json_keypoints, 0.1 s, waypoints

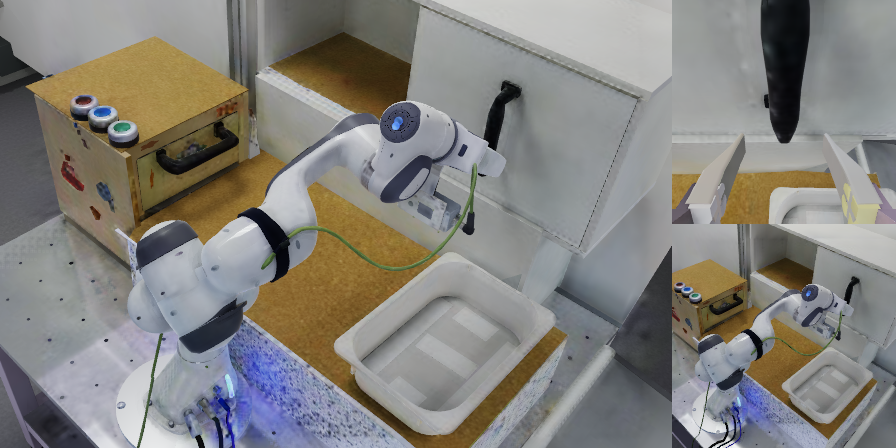R 485 -304 403, 82 -1 -57, 0 -100 0, 62. Camera -621 -871 1247, 58 48 -66, 67 -74 5
{"arm": {"points": [386.5, -303.3, 471.5, 485.0, -263.1, 402.6, 484.6, -344.9, 402.9]}}

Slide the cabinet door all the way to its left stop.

{"arm": {"points": [432.2, -305.1, 473.8, 530.8, -264.3, 405.3, 530.5, -346.5, 405.1]}}
